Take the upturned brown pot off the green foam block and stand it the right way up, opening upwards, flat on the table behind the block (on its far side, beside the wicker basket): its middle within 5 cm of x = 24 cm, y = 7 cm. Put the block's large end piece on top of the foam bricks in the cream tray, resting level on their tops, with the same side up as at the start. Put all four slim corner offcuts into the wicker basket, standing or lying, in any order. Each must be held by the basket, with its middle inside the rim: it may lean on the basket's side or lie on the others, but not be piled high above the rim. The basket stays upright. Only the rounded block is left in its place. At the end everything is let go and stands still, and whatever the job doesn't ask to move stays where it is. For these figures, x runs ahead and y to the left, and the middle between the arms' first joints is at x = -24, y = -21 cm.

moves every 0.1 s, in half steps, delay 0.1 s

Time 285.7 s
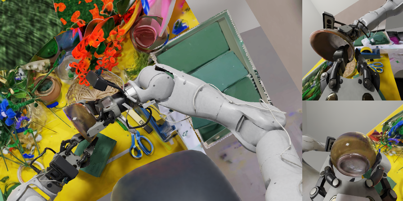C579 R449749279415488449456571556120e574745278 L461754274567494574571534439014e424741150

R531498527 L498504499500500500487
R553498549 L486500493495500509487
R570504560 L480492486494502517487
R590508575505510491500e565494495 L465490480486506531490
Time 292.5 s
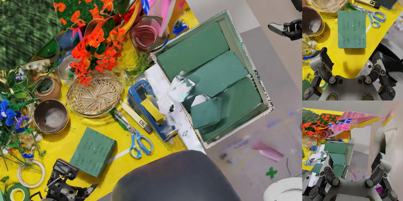C579 R587728354452555568580497559121e638664240 L444798248528574561591500458119e391695166

L512554526500498500500
L512552522
L511546514
L504532509
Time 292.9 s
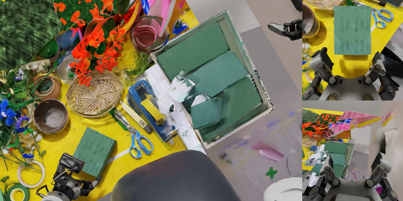C579 R587728354452555568580497559121e638664240 L446808253528574561591500459119e391703173

L504522504
L502512501
L503504499
hold
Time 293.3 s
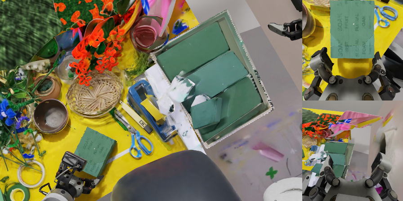C579 R587728354452555568580497559121e638664240 L446811254528574561591500459119e391706176

hold
L500502496500500500460
L497502492500500500460
L496494491500500500460
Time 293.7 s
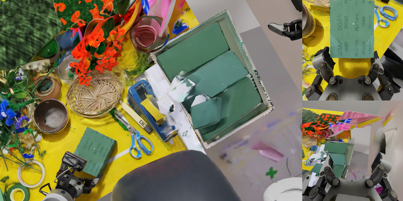C579 R587728354452555568580497559121e638664240 L446811254528574561591500459110e391706175

L496488494500500500460
L498458495500500500460
L497432496500502500460
L498410504
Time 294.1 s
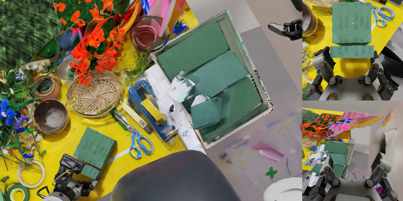C579 R587728354452555568580497559121e638664240 L445806252528574561591499459109e391702172

L497402505
L499422506
L499446506
L499474502
